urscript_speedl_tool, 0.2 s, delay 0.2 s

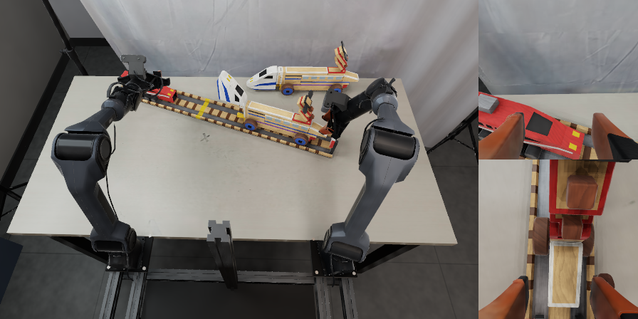R 271 784 588, -44 88 19, 34 -3 94, 51. L -312 705 749, 5 44 90, 100 1 -6, 53. Camera 903, -1 86 50, 100 2 0

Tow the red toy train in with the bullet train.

speedl(in_tool([-0.001, 0.001, -0.002, 0.00, 0.01, 0.00]), a=5) # right
rq_move(124) # right
speedl(in_tool([-0.005, -0.108, 0.079, -0.06, 0.29, 0.10]), a=5) # left
rq_move(116) # left
